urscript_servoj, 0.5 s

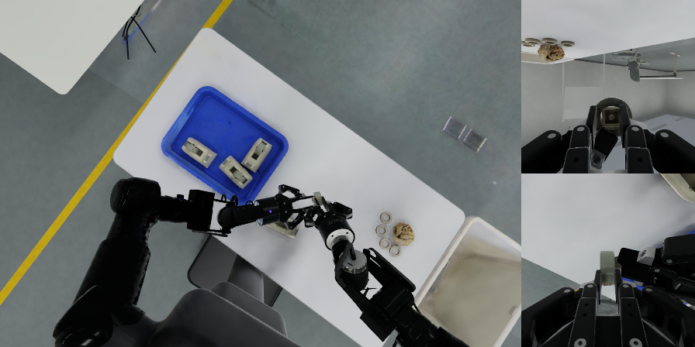R joints 73 -17 -18 90 105 -17 29, 358 -27 176, 35 36 -86, -72 70 1, 18. L joints -32 11 3 -71 131 28 19, 343 -7 148, 67 -68 -31, 71 70 -1, 26. Camera 306 148 1003, 3 2 -100, 56 -83 0
servoj([1.2680, -0.2906, -0.3149, 1.5788, 1.8319, -0.2984, 0.5020]) # right
rq_move(202) # right
servoj([-0.5514, 0.1975, 0.0477, -1.2380, 2.2896, 0.4800, 0.3283]) # left
rq_move(180) # left

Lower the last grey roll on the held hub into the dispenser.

servoj([1.2673, -0.2930, -0.3156, 1.5771, 1.8297, -0.2971, 0.5082]) # right
rq_move(255) # right
servoj([-0.5578, 0.2129, 0.0522, -1.2573, 2.2739, 0.4372, 0.3415]) # left
rq_move(223) # left
